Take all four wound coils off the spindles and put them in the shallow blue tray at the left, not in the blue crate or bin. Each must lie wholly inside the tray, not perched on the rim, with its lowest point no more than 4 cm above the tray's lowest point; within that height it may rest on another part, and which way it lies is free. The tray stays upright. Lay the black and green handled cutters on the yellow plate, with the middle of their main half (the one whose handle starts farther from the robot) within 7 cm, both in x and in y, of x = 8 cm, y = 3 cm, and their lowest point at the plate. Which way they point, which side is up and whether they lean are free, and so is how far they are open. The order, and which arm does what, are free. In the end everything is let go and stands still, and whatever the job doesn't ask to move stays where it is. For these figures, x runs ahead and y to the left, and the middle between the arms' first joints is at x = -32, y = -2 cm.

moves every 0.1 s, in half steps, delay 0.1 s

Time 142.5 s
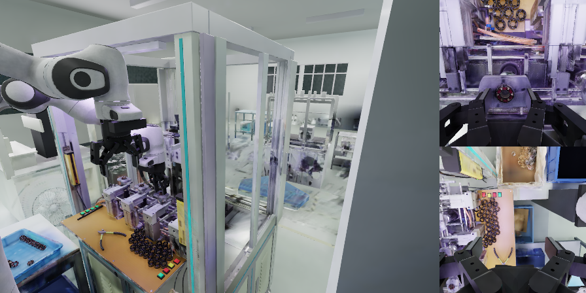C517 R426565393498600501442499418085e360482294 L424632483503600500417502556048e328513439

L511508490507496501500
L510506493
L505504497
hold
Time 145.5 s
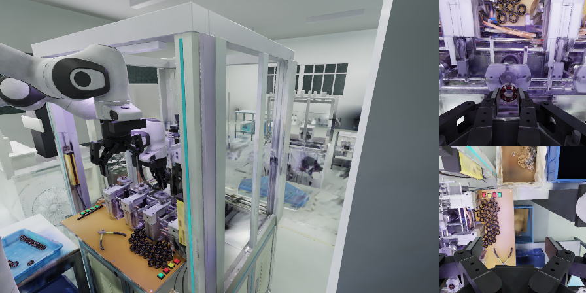C517 R426565393498600501442499418085e360482294 L427625484502600505415499553024e327510437

L493476485
L493484490
L493496494
L494506496
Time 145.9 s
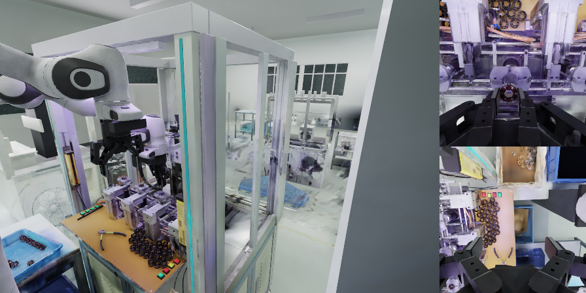C517 R426565393498600501442499418085e360482294 L427620482501600504416499554024e327508436

L495508498
L499506498
L503502501
L505500502
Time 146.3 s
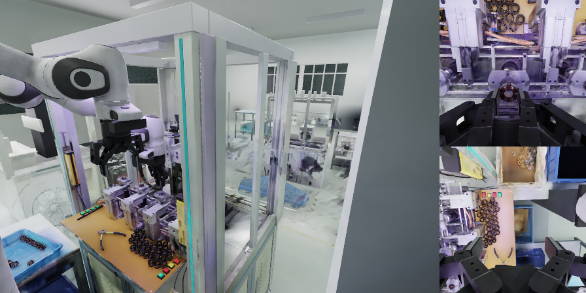C517 R426565393498600501442499418085e360482294 L425621481501600503416499554024e326508436

L506500504
L506500504
L505500502
L505500502
hold
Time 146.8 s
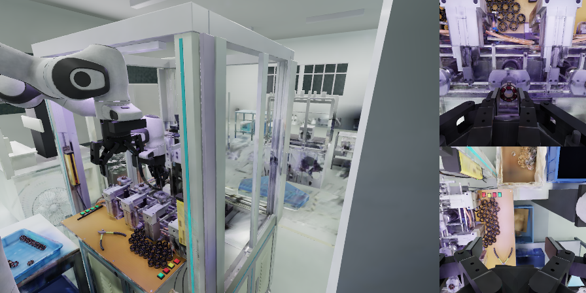C517 R426565393498600501442499418085e360482294 L426621481501600503416499554024e326508436

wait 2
L487500501500498500490
L475500503
L434498504500490500490
L395494507500486500490
